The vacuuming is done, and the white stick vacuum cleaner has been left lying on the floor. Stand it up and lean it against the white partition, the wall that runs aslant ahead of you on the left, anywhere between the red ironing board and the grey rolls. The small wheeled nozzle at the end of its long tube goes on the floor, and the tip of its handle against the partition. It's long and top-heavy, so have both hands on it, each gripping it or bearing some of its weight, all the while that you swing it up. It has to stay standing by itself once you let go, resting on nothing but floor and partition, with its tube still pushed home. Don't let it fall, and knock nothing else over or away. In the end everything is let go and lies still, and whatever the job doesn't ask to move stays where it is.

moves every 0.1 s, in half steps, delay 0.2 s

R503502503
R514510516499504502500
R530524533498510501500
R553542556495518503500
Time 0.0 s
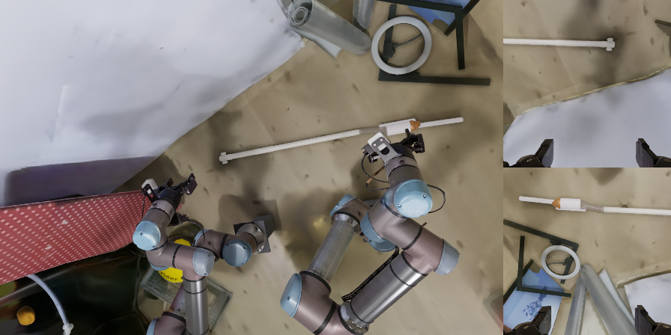C608 R526760252491587549403503477087 L350760213490587547402500478088

R576562579495524505500
R596584597492532508500
R614610614491538510500
R630636624489546509500
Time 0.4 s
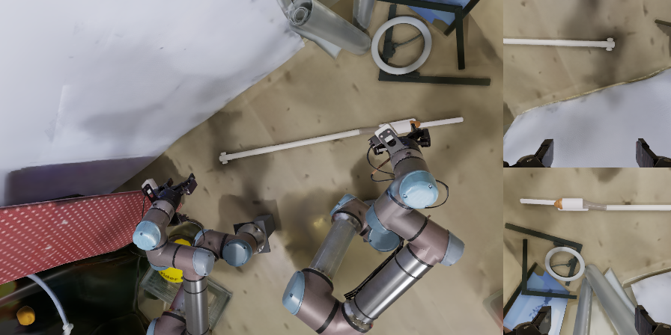C608 R532765259494588548401502484087 L350760213490587547402500478088

R643662630489552511500
R649690630489556511500
R616654598492544508500
R618674592492548508500
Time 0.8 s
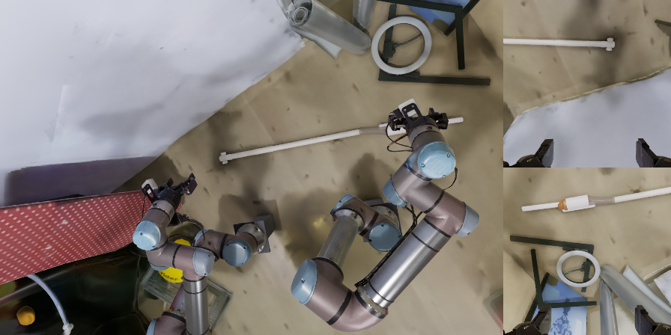C608 R548782274499590544400497503087 L350760213490587547402500478088

R618694584492552508500
R625730582491560510500
R600688560494548509500
R598710550494554509500
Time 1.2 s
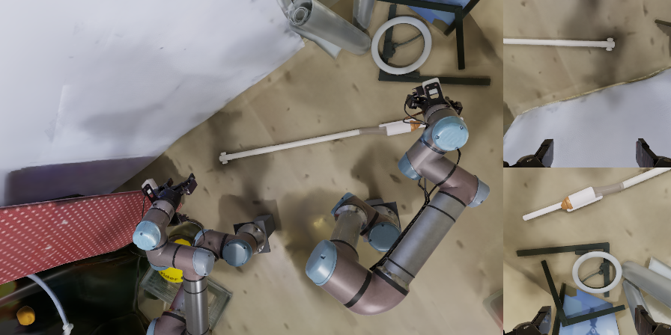C608 R563803286504591541403494524087 L350760213490587547402500478088

R594728536494556509500
R595758524494564509500
R574710512495552505500
R565722497495556505500
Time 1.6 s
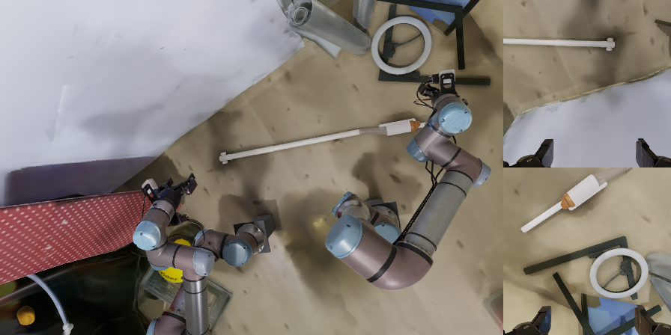C608 R575829292509593536411491546087 L350760213490587547402500478088

R557730480496558505500
R552748462496564505500
R537698464497550503500
R529700448497552503500
